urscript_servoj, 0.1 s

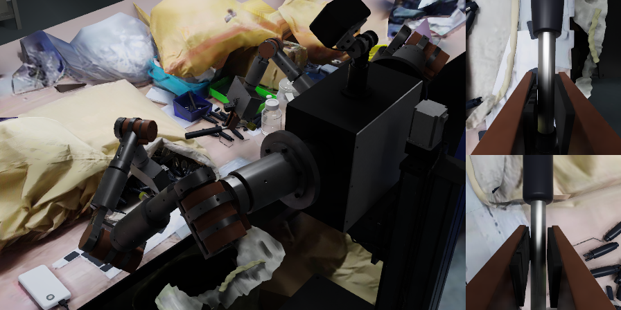R joints -65 80 99 -100 30 109 -44, 644 -242 147, 22 36 -91, 86 -51 1, 12. L joints -127 -74 137 -105 -51 97 26, 565 169 158, -5 -33 -94, -99 13 1, 11. Torso joints 465. Base. Head 0 57. Camera -541 1154 1385, 52 -61 -60, -76 -64 0
servoj([-1.1292, 1.3883, 1.7231, -1.7431, 0.5257, 1.9096, -0.7763]) # right
rq_move(214) # right
servoj([-2.2105, -1.2865, 2.3860, -1.8247, -0.8932, 1.6865, 0.4571]) # left
rq_move(215) # left
set_torso([0.465])
set_base([0.000, 0.000, 0.0000])
set_head([0.0001, 0.9990])

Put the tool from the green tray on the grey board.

servoj([-1.1724, 1.4143, 1.6508, -1.7587, 0.5565, 1.8958, -0.8486]) # right
rq_move(255) # right
rq_move(255) # left
set_base([0.000, 0.000, -0.0007])
